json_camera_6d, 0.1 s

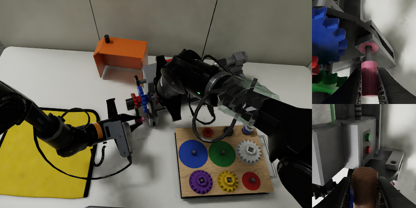R 23 -28 653, -11 15 98, 25 96 -12, 24. L -57 52 729, 75 -19 63, 25 97 -1, 13. Camera 708, 0 -51 -86
{"right": {"position": [0.023, -0.028, 0.653], "rotation": [0.961, -0.237, 0.145, 0.254, 0.960, -0.115], "gripper": 0.024}, "left": {"position": [-0.057, 0.052, 0.729], "rotation": [0.610, -0.163, -0.775, 0.251, 0.968, -0.007], "gripper": 0.013}}

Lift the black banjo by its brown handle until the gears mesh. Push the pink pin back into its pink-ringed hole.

{"right": {"position": [0.023, -0.028, 0.653], "rotation": [0.961, -0.237, 0.144, 0.254, 0.960, -0.115], "gripper": 0.024}, "left": {"position": [-0.059, 0.051, 0.724], "rotation": [0.599, -0.164, -0.783, 0.257, 0.966, -0.006], "gripper": 0.000}}
